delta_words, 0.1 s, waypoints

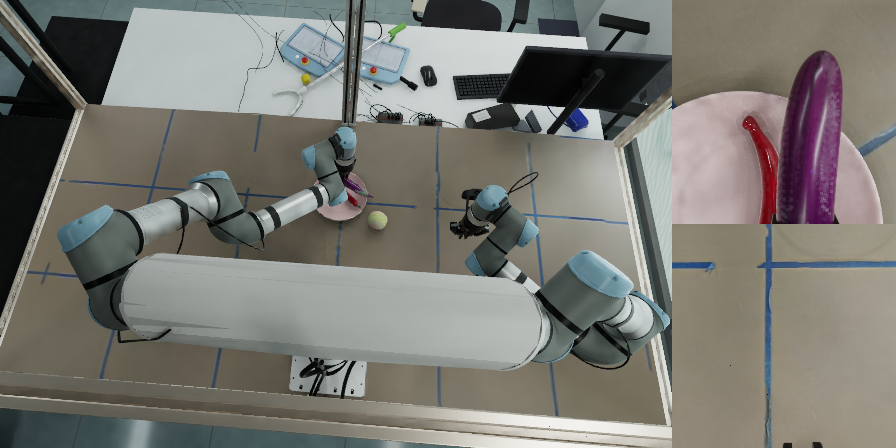R 464 1436 538, 0 100 0, 100 0 -8, 17. L 45 1569 826, -1 100 0, 59 0 80, 33. Camera 1645, 1 93 37, 100 -1 0

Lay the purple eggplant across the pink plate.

R right 1 tipaway 0 open 1 L right 3 down 8 close 33
